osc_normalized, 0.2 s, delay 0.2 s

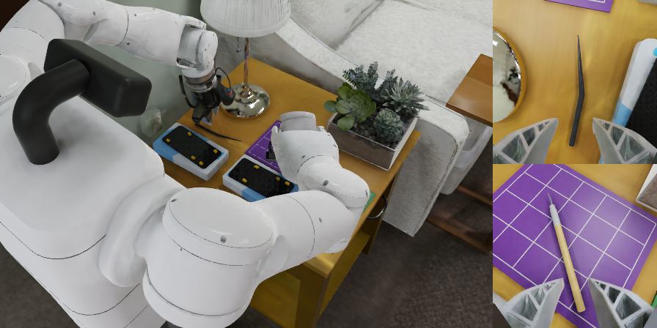R 576 24 40, 44 24 -86, 55 -83 6, 29. L 551 284 79, 22 2 -98, -94 -26 -21, 31. Camera -199 -396 1089, 51 38 -77, 60 -80 0

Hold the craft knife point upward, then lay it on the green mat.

[0.017, 0.017, -0.015, 0.001, -0.035, 0.053, 0.45, 0.005, -0.002, -0.011, 0.029, 0.011, -0.106, 0.43]
